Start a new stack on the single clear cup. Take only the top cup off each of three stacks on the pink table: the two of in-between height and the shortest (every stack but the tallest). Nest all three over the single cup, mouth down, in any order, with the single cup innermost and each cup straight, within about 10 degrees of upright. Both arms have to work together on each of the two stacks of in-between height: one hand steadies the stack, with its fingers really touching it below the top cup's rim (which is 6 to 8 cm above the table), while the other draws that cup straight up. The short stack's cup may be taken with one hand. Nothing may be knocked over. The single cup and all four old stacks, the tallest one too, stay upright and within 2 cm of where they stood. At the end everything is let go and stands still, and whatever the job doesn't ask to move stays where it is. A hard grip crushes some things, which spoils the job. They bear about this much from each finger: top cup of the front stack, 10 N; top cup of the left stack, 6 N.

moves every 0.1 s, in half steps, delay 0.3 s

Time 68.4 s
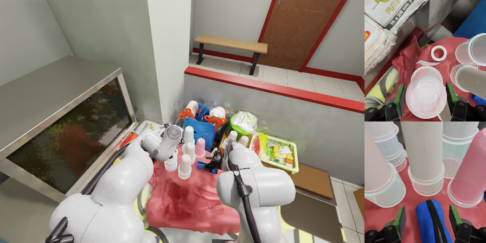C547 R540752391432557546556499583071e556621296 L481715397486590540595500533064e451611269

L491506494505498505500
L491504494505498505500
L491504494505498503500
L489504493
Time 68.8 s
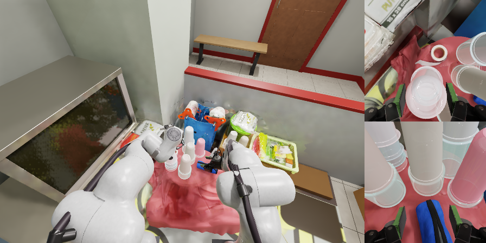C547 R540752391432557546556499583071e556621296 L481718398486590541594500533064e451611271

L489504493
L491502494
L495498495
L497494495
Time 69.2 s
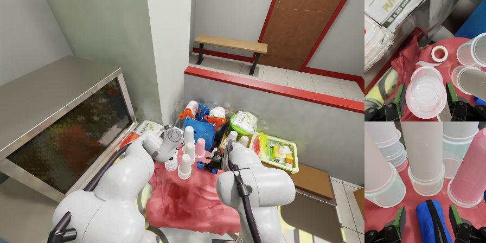C547 R540752391432557546556499583071e556621296 L481718398485590542594500533064e451611271

L499492496
L497492495
L497492495
L497494495
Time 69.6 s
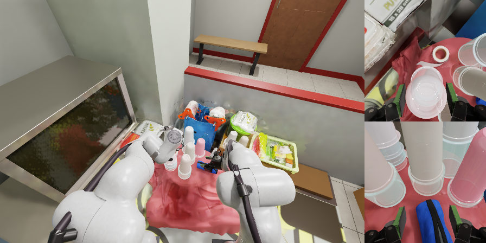C547 R540752391432557546556499583071e556621296 L481719397485589542594500533064e452611271

L499496498
hold
hold
hold
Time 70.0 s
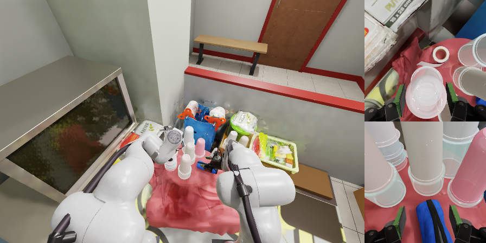C547 R540752391432557546556499583071e556621296 L480718397484589543594500533064e452611270

hold
R500500500500500500518 L500502500498500501524
R500500500500500500518 L500502500498500501524
R500500500500500500517 L500502500498500501522
R500500500500500500505 L500500500498500501510
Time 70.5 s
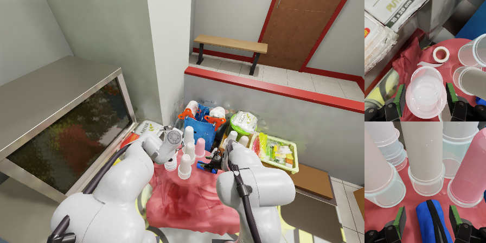C547 R540752391432557547556499583071e556621296 L480718397484589543594500533065e452611269

hold
hold
L503482503
L505466503
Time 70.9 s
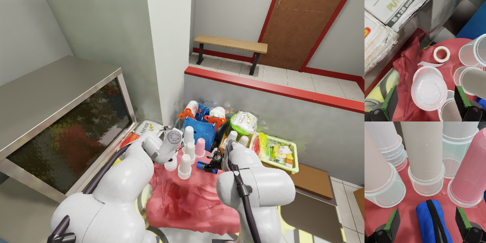C547 R540752391432557547556499583088e556621296 L480718397484589542594501534087e452611269

L506440499
L508422494
L512414478
L515414465
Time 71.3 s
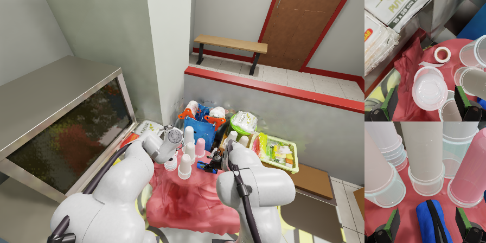C547 R540752391432557547556499583088e556621296 L480717397483589542594502534087e452611268

L519422447
L522430437
L519446441
L515460446
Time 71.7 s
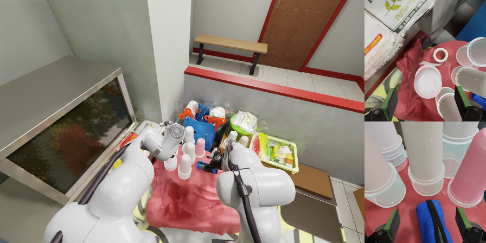C547 R540752391432557547556499583088e556621296 L481705395482589542594503535087e452611262

L507480463499504496500
L502496476497504495500
L499504485497504495500
L500506490497502495500
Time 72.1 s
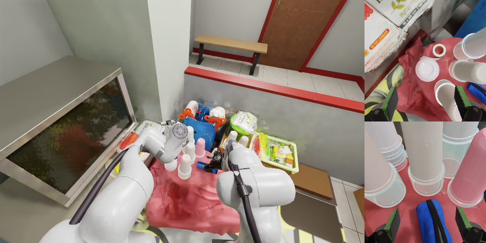C547 R540752391432557547556499583088e556621296 L485696388481588543594503535087e451612252

L500506492497502495500
L501504494497502495500
L499502494497504495500
hold
